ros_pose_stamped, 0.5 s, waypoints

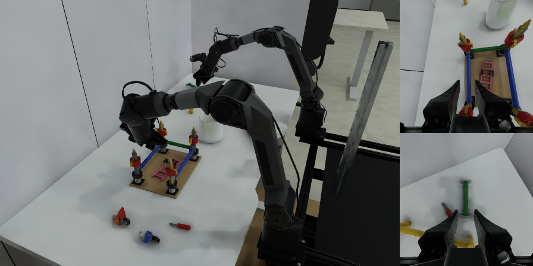R 521 -412 45, 44 -19 -87, -40 -91 0, 33. L 422 214 108, 21 -48 -85, -98 -5 -21, 31. Camera -31 842 643, 34 -77 -55, -91 -41 0
right_pose: {position: {x: 0.5208, y: -0.4120, z: 0.0448}, orientation: {x: 0.947, y: -0.200, z: 0.245, w: 0.050}}
right_gripper: {position: 0.0329}
left_pose: {position: {x: 0.4216, y: 0.2138, z: 0.1084}, orientation: {x: 0.677, y: -0.684, z: 0.253, w: 0.100}}
left_gripper: {position: 0.0311}

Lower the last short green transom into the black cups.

right_pose: {position: {x: 0.5386, y: -0.4188, z: 0.0175}, orientation: {x: 0.944, y: -0.203, z: 0.254, w: 0.052}}
right_gripper: {position: 0.0323}
left_pose: {position: {x: 0.4215, y: 0.2138, z: 0.1084}, orientation: {x: 0.677, y: -0.684, z: 0.253, w: 0.100}}
left_gripper: {position: 0.0325}
